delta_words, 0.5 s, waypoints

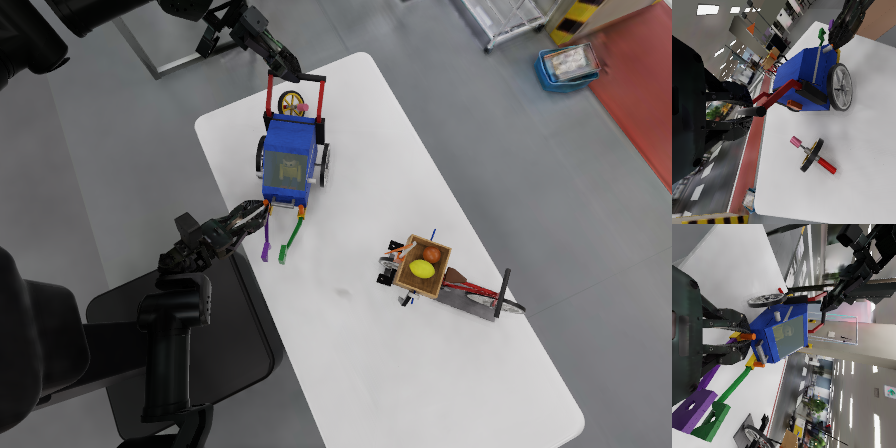R -185 807 248, 67 32 67, 73 -13 -67, 12. L -93 683 533, 69 59 -41, 12 47 88, 16. Camera 899, 0 97 24, 100 0 0

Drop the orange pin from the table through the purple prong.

R down 2 near 1 tipaway 0 close 12 L right 0 close 16
